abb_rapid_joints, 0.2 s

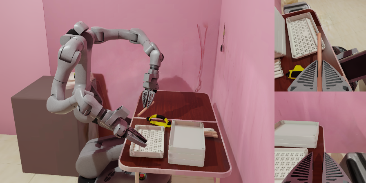R joints -105 -11 50 -131 -8 -59 57, 435 -524 125, 82 1 -58, 0 -100 -1, 31. L joints -4 36 100 -105 -41 35 -52, 416 -76 130, -16 -44 -89, -94 35 0, 13. Camera 530 -1766 849, -10 93 -34, 99 10 0
T_ROB_R: MoveAbsJ [-105.2,-10.8,49.7,-131.2,-7.8,-58.6,57.3], vmax, fine, tool0;
T_ROB_R: g_MoveTo 30.7;
T_ROB_L: MoveAbsJ [-4.5,35.6,100.0,-104.9,-41.0,35.4,-51.9], vmax, fine, tool0;
T_ROB_L: g_MoveTo 13.0;

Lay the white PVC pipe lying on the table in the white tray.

T_ROB_R: g_MoveTo 32.0;
T_ROB_L: MoveAbsJ [-2.3,23.1,97.6,-96.1,-43.2,39.5,-49.7], vmax, fine, tool0;
T_ROB_L: g_MoveTo 0.0;
